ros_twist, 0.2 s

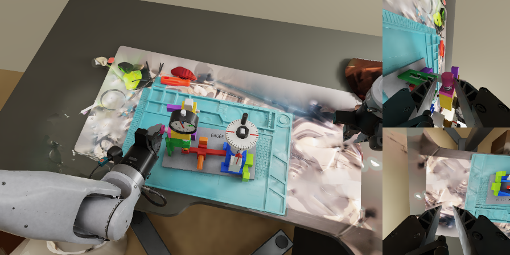R 442 -275 169, 2 -1 -100, 0 100 -1, 22. L 411 163 135, 91 -22 -36, 37 0 93, 32. Camera 83 40 790, 47 7 -88, 16 -99 0

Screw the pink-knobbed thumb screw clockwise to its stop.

right_twist: {linear: {x: 0.000, y: 0.000, z: 0.000}, angular: {x: 0.00, y: 0.00, z: 0.00}}
right_gripper: {position: 0.023}
left_twist: {linear: {x: 0.002, y: 0.000, z: 0.002}, angular: {x: -0.01, y: 0.72, z: -0.01}}
left_gripper: {position: 0.031}
